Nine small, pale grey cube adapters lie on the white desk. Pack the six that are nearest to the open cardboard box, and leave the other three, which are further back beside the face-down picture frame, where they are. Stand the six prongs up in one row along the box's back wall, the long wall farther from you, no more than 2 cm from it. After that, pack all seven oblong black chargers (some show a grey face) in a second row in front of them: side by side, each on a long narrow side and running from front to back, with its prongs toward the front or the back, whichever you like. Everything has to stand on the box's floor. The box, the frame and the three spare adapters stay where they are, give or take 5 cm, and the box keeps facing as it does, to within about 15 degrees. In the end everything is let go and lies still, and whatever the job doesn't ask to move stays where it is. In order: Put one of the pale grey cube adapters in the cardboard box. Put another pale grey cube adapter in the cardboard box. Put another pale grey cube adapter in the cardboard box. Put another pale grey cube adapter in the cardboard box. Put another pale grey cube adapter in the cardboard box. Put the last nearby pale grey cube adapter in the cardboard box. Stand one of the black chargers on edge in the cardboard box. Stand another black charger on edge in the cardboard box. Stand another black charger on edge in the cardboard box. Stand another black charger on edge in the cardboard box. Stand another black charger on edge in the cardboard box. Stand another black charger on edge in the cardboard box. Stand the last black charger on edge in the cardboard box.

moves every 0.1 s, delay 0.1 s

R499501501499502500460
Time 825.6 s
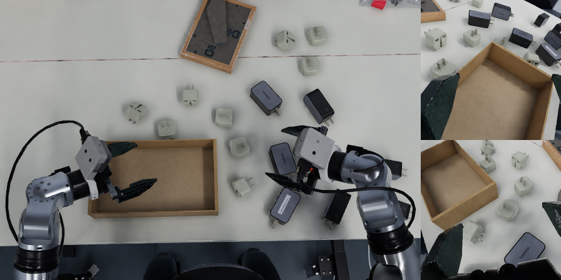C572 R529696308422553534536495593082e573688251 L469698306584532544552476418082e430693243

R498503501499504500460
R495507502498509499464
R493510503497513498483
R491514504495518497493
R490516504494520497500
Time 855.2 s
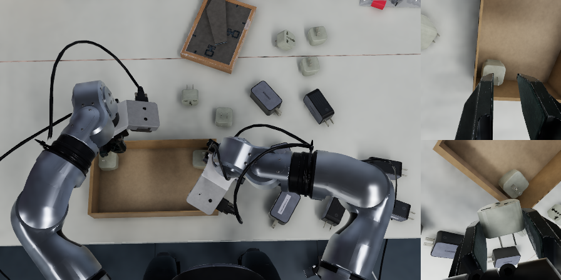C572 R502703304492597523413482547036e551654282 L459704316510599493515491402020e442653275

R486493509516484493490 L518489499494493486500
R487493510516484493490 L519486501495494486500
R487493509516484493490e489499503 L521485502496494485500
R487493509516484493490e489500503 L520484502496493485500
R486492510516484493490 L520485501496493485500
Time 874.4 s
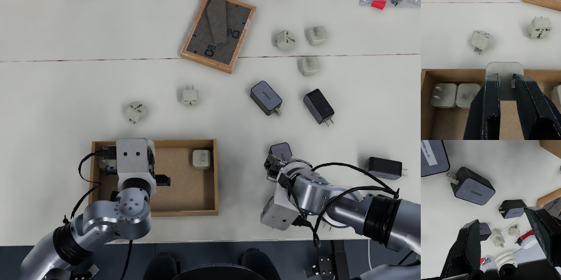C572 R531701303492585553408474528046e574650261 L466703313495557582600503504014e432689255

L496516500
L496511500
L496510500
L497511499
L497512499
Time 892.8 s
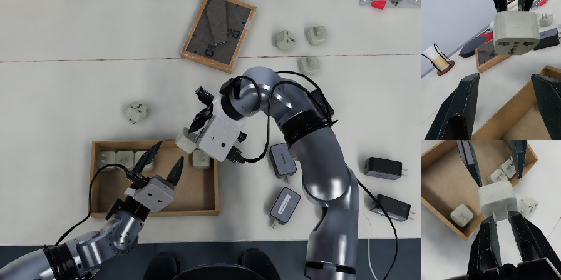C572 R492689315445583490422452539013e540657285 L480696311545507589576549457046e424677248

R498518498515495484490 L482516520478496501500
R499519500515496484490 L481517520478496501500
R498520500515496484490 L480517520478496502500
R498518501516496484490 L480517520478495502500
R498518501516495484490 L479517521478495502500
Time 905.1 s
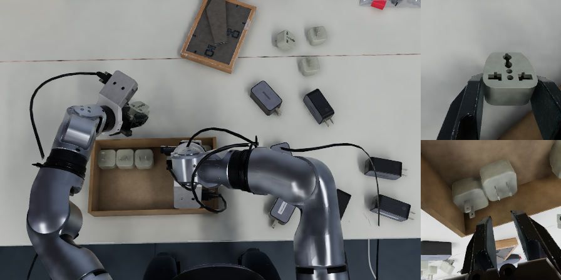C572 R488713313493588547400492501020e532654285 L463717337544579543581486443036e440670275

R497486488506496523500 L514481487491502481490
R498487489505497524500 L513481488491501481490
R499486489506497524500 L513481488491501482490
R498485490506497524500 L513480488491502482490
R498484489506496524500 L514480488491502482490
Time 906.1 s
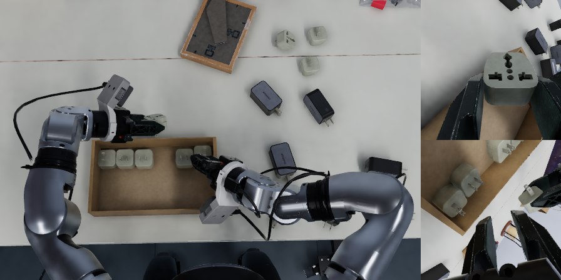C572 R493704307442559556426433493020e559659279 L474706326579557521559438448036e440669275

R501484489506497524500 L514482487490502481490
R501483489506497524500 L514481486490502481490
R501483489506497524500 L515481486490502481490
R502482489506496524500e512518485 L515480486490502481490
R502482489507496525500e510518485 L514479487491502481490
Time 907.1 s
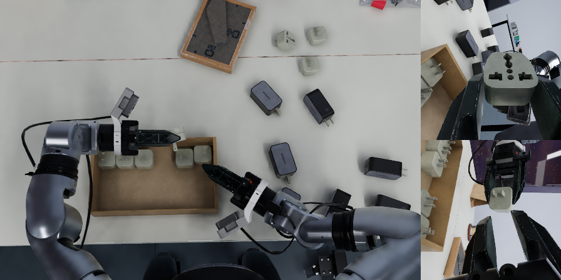C572 R497695300417502556484404478020e570672268 L485695315598517506518407467036e439673273

R495490501502499511500 L506487495496501490490
R493492503501500506500 L505490497498500493490
R493494503500500505500 L504491497498500494490
R493494503500500505500 L504491497498501494490
R495495502500500504500 L502492498499500495490
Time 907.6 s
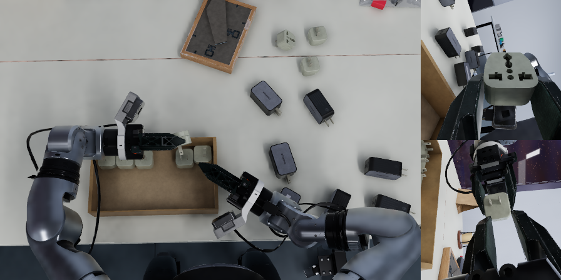C572 R495693300417489555496403475020e569675269 L488692313600507504508404472036e439675273

R497496500 L501494499499500496490
R499496499 L501494500500500497490
R499497499 L500495501
R499497499 L501495501
R499497499 L501495501
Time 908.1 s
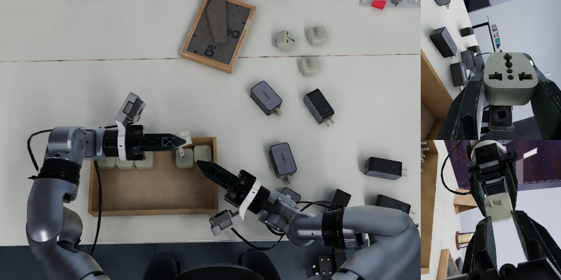C572 R494692301417488555498403475020e568676269 L488692312600505504506404473036e439675272

R499498498 L501496500
R499498498 L500496500
R499499499 L500498500
hold
hold
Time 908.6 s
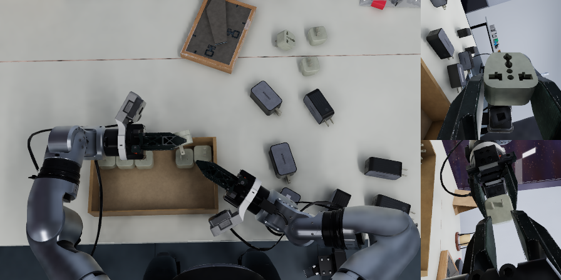C572 R494692301417487555499403475020e567676269 L488691312600504504505404473036e439675273

hold
R496500503500500500506
R493499506500500500506
R489499510
R489498512
R490498511
R493499510
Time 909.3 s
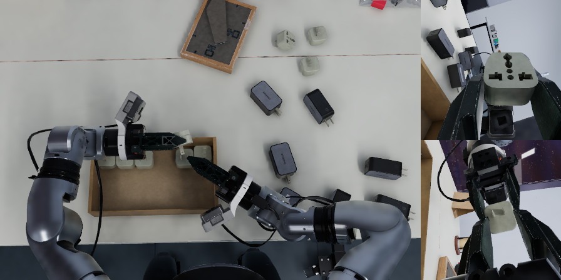C572 R490691303417486554501403476025e565677272 L488691312600504504505404472036e439675272

R495499508
R495499507
R495498507
R493498507
R494498507
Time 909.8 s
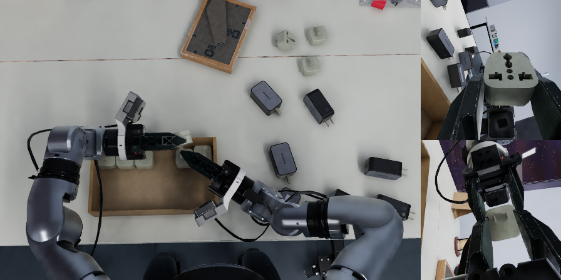C572 R487691305417486554500403476025e562678273 L488691312600504504505404473036e439675272

R496499506
R499499505
R500499503
R500498503
R500498502
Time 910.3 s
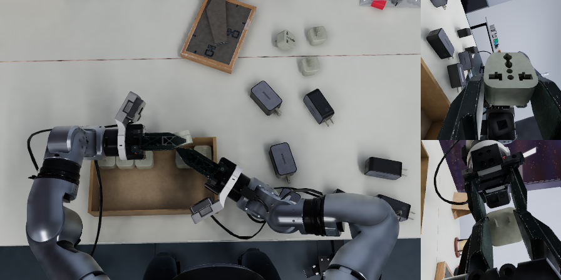C572 R486691306417487554500403476025e561678274 L488691312600504504505404473036e439675272

R500499502
hold
hold
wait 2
R500499501500500500481
R500500501500500500481
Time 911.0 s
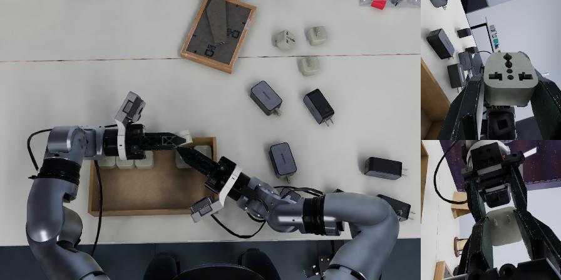C572 R485690307417487555499403476021e561678274 L488691312600504504505404472036e439675272

R500500501500500500491
R500499501500500501494
R500499500500500501494
R500499500500500500494
L500500500499500500514
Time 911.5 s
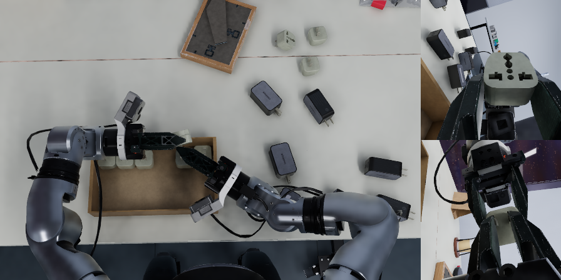C572 R485690307417487554499403476013e561678274 L488691313600503504504404472036e439675272

L500500500499500500511
L497500500500500500507
L494500501
L488501501
L484502502
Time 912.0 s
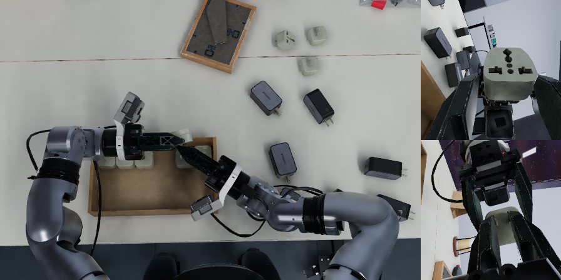C572 R486690307417487555499403475013e561678274 L487690312600502503503404473046e439675272

L483502502
L485502501
L487502501
L489501501
L489502501
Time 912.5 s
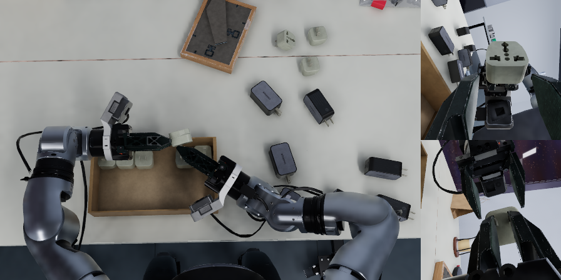C572 R485690307417487555499403475013e561677274 L482690312600502503503404473046e438673273

L489502501
L490502501
L493502501
L495501501
L497501501
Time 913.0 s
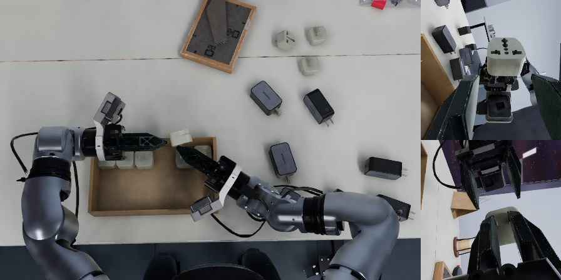C572 R485690307417487555499403476013e561677274 L479691312600503504504404473046e438673273

L497499501
L498500501
L498500501
hold
hold
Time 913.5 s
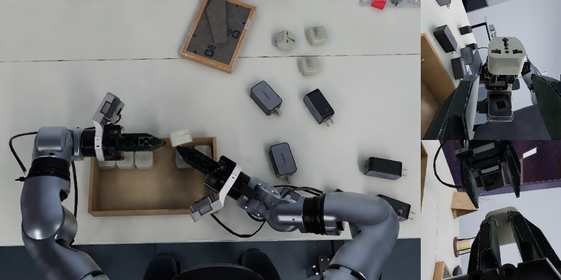C572 R485690307417487555499403476013e561677274 L479691312600503504504404473046e438672273

L497501502502499501500
L495502503503499502500
L489506505508498506500
L484509507512497509500
L479512509516496512500
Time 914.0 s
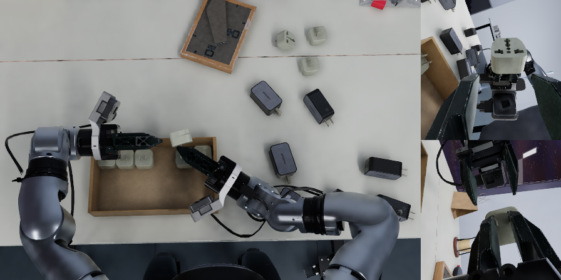C572 R485690307417487555499403476013e561677274 L476691313600507506508406467046e437671272

L476513509517496513500
L474512509518497515500
L473512508518497515500
L472512507517498516500
L472511507517498516500
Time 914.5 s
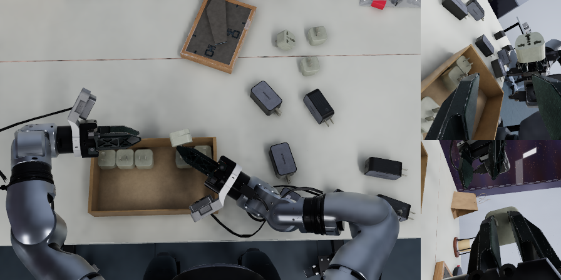C572 R485690307417487555499403476013e561677274 L466695317596523515528421446046e435670270

L470511505516499517500
L470509505517499517500
L469508503516500517500
L469507503516500517500
L468508501515501518500
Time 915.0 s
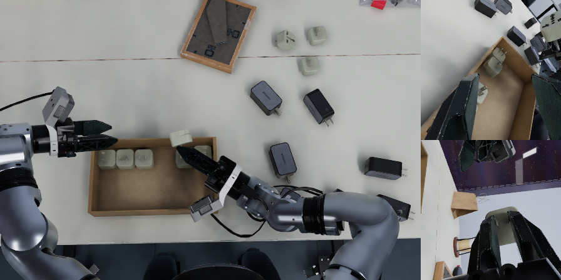C572 R485690307417487555499403476013e561677274 L454696319589538524543442431046e433668268

L467506500515501519500
L467506498514502519500
L466505498513502519500
L466505497512503520500
L466503495512503520500
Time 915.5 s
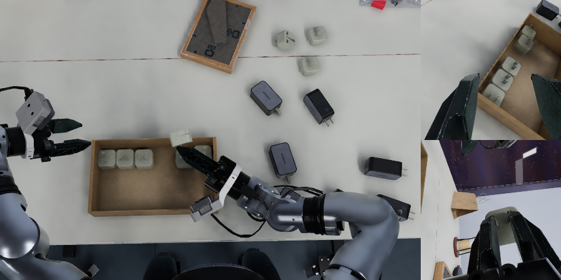C572 R485690307417487555499403476013e561677274 L440697319577555533553475419046e430666265

L467502493512504520500
L467501492511504520500
L467501490510505521500
L467502489509505521500
L467501487509506521500
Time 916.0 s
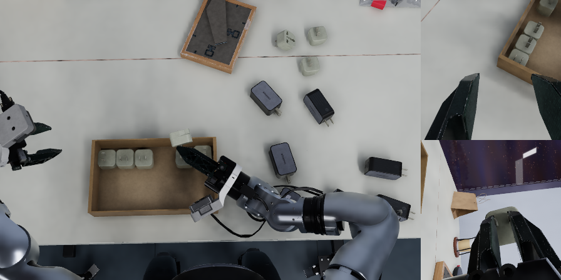C572 R485690307417487555499403476013e561677274 L427695315562568539550505413046e428664262

L469500487508506520500
L478502490504504514500
L482502490502504512500
L484502490502504511500
L484501490502504511500
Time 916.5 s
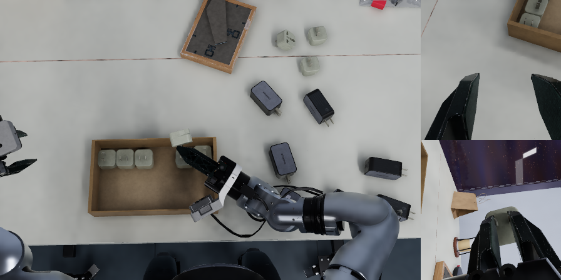C572 R485690307417487555499403476013e561677274 L418694311549577542539524411046e427662260

L485502491501503509500
L489503493500501507500
L490503493500501506500
L490502493500501506500
L491502493500502506500
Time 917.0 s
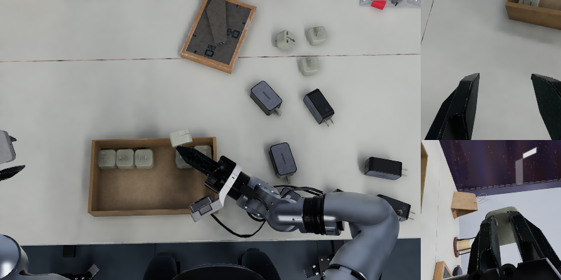C572 R485690307417487555499403476013e561677274 L414693309542580543532531411046e426661258

L489502492499501506500
L491502493499501505500
L493503495499500504500
L495504497
L496504497
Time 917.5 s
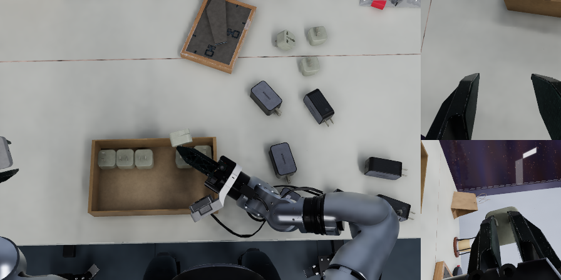C572 R485690307417487555499403476013e561677274 L412693307539582543528534410046e426661257

L497503497
L498504498
L498504498
L498503499
L499501498
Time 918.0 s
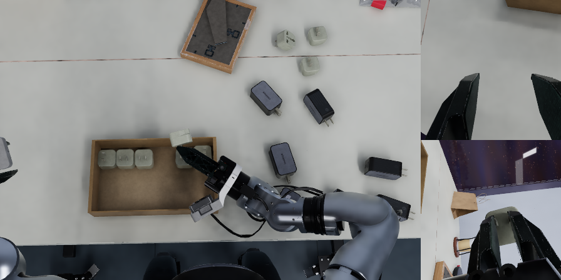C572 R485690307417487555499403476013e561677274 L411693307537582543528534410046e426661257

hold
hold
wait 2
R501500500
hold
R505501497
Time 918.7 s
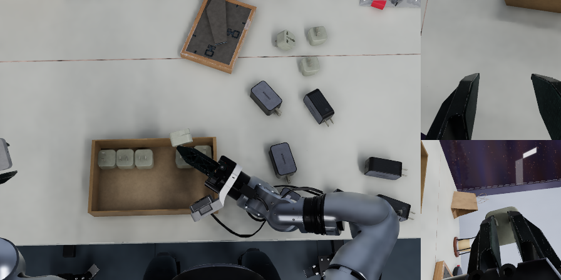C572 R486690307417487555499403476014e561677274 L411693306537583542528533410046e425661257

R509502493
R513505491495501500490
R513507489490501500490
R505508494483502499490
R497510499478503498490
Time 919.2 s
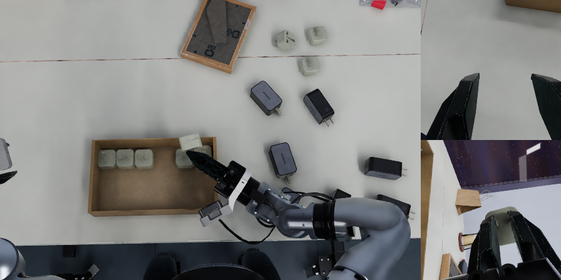C572 R490691305418491557498402482014e565676272 L411693306537583542528533410046e425661257

R491509502476503498490
R491507504476503498490
R492508505476503498490
R492508504476503498490
R492508504476503498490
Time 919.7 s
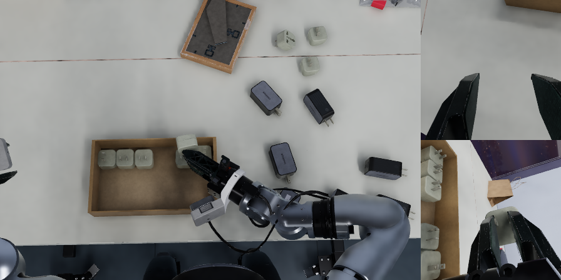C572 R487695306421516560493402517013e564675274 L411693306537583542528533410046e425661257

R492507504476503498490
R492507505476504498490
R493508506476504498490
R493507507477504498490
R494507507477504498490
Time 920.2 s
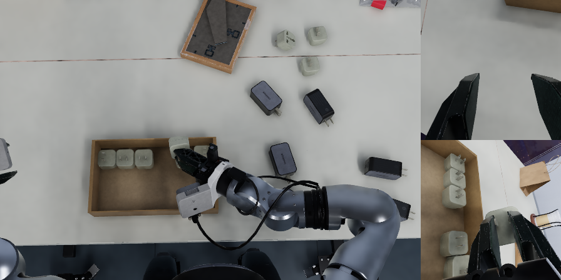C572 R483698307425540553490414550013e560674277 L411693306537583542528533410046e425661257

R493506507477504498490
R494507507476505498490
R494506507476505498490e485503507
R494506507476505498490e485503507
R494505508477505499490
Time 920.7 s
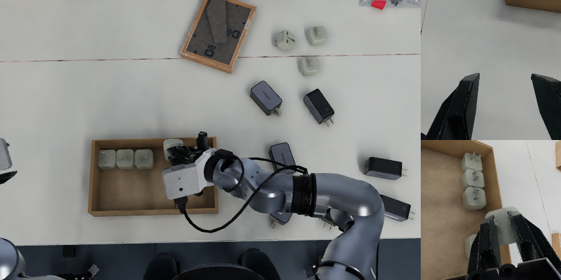C572 R480701308430560538489437577013e554673280 L411693306537583542528533410046e425661257

R494506508477505498490
R494505508477505498490
R493505507477505498490
R494505507476505498490
R494505506476505499490
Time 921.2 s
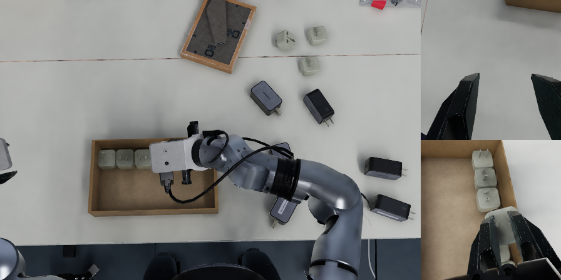C572 R476705311435573519491467594014e546673283 L411693306537583542528533410046e425661257

R494507507476505499490
R494508506477505499490
R496504506485503499490
R500504505492502500490
R500505503496501501490
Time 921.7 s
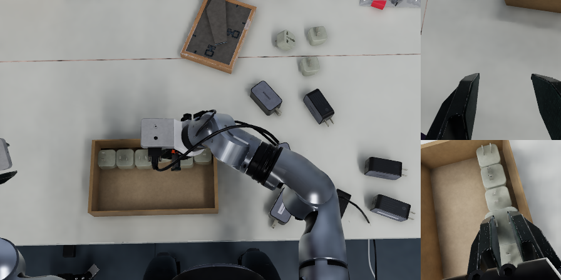C572 R473708313438579500496497600014e536672284 L411693306537583542528533410046e425661257

R499507501497501501490
R499509500
R500509501498500500490
R499509501498500499490
R500507501
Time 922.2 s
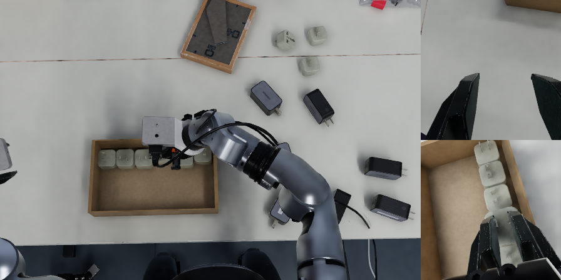C572 R473711313438578498497501600014e535673284 L411693306537583542528533410046e425661257

R501504501
R501502501
hold
hold
R500504500
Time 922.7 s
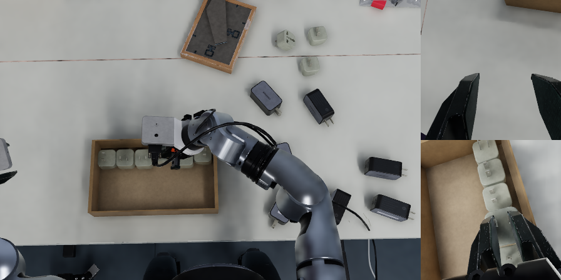C572 R473712313438578497498502600014e534673284 L411693306537583542528533410046e425661257

R500507500
R500510500
R501511501
R501511501
R500510502500499499490
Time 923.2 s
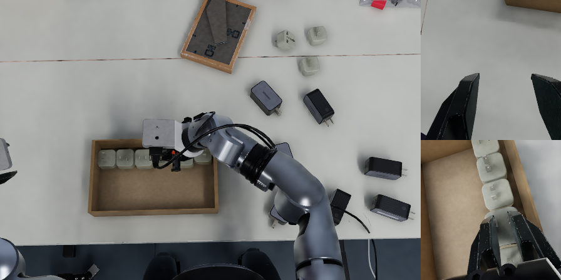C572 R473715313438579496497502600014e533675283 L411693306537583542528533410046e425661257

R500509502
R500509501
R501508501
R500506500
R501504500
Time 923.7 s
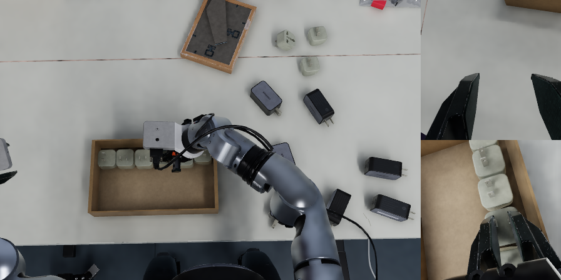C572 R473719314439579496496502600014e532676283 L411693306537583542528533410046e425661257

hold
hold
hold
hold
R500499500500500500514 L504501500500500499534
R500498500500500500507 L509502501499500499534
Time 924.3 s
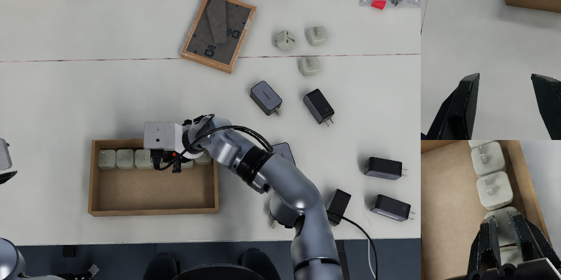C572 R473720313439579496496502600014e532677283 L411693306537583542528533410052e425660256

R500494500 L521505501498501497522
R500490500 L532507502498502496505
R501483500 L539508502498502495500
R502477499500501501500 L543509502498503494500
R507474496500503502500 L544508502498503494500
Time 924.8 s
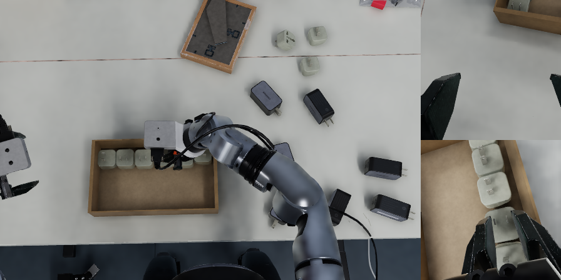C572 R474718314440580497496502600020e533676283 L419695306540582541530531410080e423656249

R510474492499504502500 L543506502499502494500
R516479489499505502500 L543506502499502495500
R519485486499505501500 L543505503499502495500
R523491485499506501500 L543504503500502495500
R523494484499506502500 L542503504500502494500
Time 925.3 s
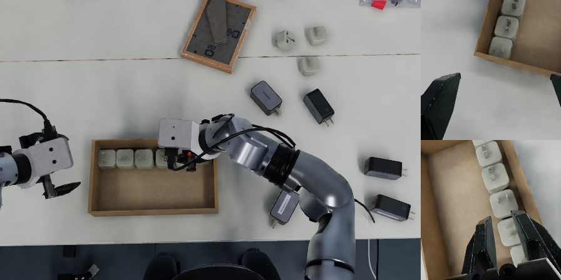C572 R482709311440580501503501600020e545673283 L438700307548580536529525408080e423655246

R525495485499506502500 L544502504500502494500
R525494486500506502500 L544501505500502494500
R525494486500506502500 L545500504501502494500
R525495486500507502500 L544501504501502493500
R525494486500507502500 L544501504500502493500
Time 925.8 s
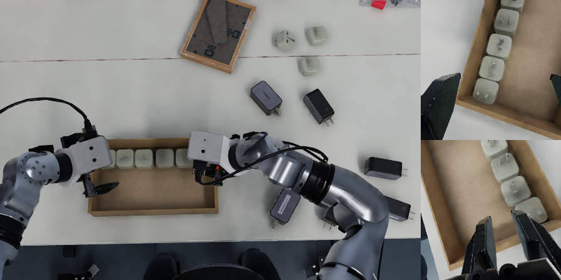C572 R494709306440580505512502599020e557674278 L454703307554577534530520407080e423656248

R525494487501507502500 L544500504500502494500
R525494487501506501500 L544500504501502494500
R525495487501506501500 L544500503501502494500
R526495487500507502500 L544500503501502494500
R526496488500507502500 L543500503500502494500
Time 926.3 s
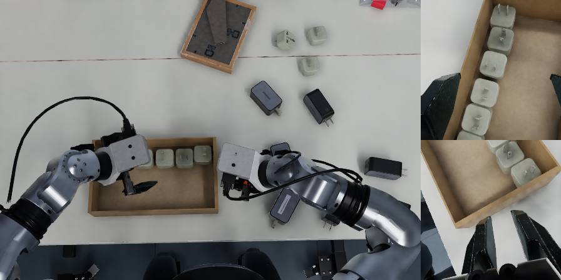C572 R508709299442580512524502597020e569673268 L473707309561573531530515406080e425659256

R525495488501506502500e519495471 L543499504501502494500
R525494488502506502500e518493470 L543499504501502493500
R526494489502506502500 L543498504501502493500
R526493490502506502500 L543498504501502493500
R525493490501506502500 L542499504500501494500e518519520
